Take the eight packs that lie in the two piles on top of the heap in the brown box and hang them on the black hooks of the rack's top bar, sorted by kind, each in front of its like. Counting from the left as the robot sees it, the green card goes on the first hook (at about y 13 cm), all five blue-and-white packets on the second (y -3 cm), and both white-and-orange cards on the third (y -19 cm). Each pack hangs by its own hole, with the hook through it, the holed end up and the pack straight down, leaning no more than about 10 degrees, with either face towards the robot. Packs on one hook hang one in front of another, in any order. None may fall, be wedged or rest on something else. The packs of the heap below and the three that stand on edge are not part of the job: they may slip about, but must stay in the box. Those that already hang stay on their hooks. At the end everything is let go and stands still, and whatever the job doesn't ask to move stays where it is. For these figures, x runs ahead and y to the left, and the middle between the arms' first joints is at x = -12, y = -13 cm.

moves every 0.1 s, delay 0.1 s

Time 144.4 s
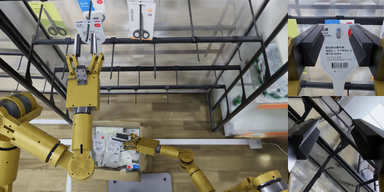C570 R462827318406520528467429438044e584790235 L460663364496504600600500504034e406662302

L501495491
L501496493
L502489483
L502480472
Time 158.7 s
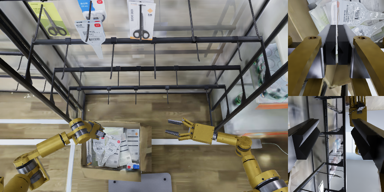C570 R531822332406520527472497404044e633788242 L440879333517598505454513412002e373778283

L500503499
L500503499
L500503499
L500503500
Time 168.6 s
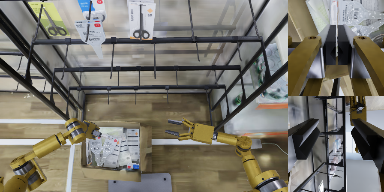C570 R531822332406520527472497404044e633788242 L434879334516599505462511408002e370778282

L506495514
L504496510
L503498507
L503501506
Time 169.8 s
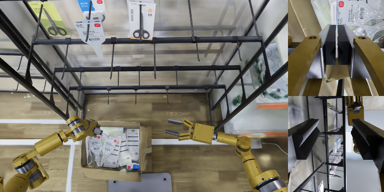C570 R531822332406520527472497404044e633788242 L434880336516598506462512408002e371778283

L495506486
L496505489
L498501493500498500498
L500499496500497500497
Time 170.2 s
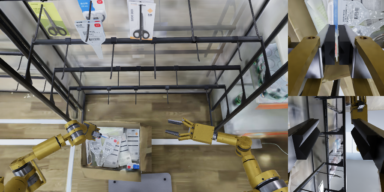C570 R531822332406520527472497404044e633788242 L433881332516598507463513408003e368779280

L501496496
L501494496
L497492495500498500497
L493491495500496500497
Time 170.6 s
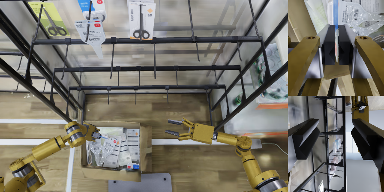C570 R531822332406520527472497404044e633788242 L432878330516598507466512407004e366780278

L488489494500493499497
L483489493500490500497
L480488490500488501497
L481487488500488501497
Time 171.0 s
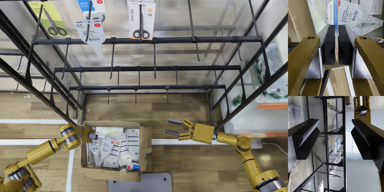C570 R531822332406520527472497404044e633788242 L425873328514598510481513403003e361781274

L483488489499490500497
L485489490498491500497
L485489491498490501497
L486488491498490501497
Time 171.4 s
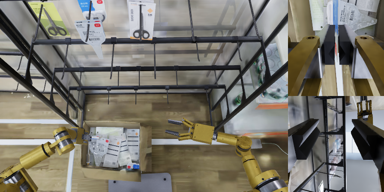C570 R531822332406520527472497404044e633788242 L419868324512599510495511401004e357781271

L481484488496488501497
L477481485495486501497
L486481489495493501496
L497483492494501501496
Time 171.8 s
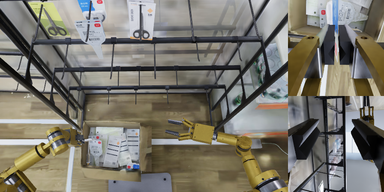C570 R531822332406520527472497404044e633788242 L411862318508600504510503401002e356781270

L501484496495504501500
L502485498495504501500
L502488495495504501500
L502490495495505501499
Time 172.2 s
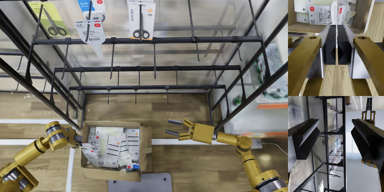C570 R531822332406520527472497404044e633788242 L411856315506600495504495400002e358779275

L502492492495505501499
L502493491495503501499
L500495489496502501499
L497496489
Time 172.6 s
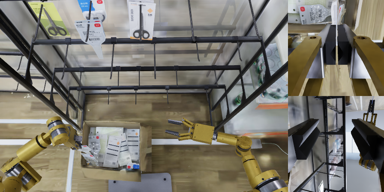C570 R531822332406520527472497404044e633788242 L411854311503599487499487401002e360778278

L496497487499500500499
L496497488
L496498488
L495499487
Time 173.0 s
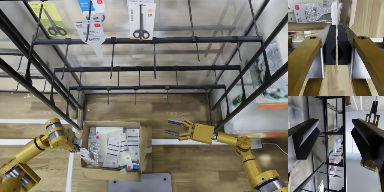C570 R531822332406520527472497404044e633788242 L410852306504599487499487401002e358779277

L495500486
L495499486
L497499490
L496500490
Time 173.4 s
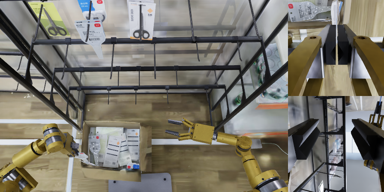C570 R531822332406520527472497404044e633788242 L408852301504599486498486401002e356780273

L496501488
L495501487
L497500488
L499500488
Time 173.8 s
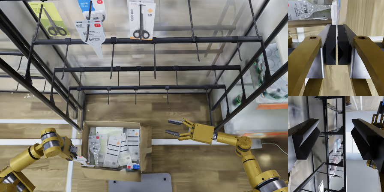C570 R531822332406520527472497404044e633788242 L406852297504599487499487401002e354781270

L500500492
L500500497e504503496
L500500502e505502499
L502500503
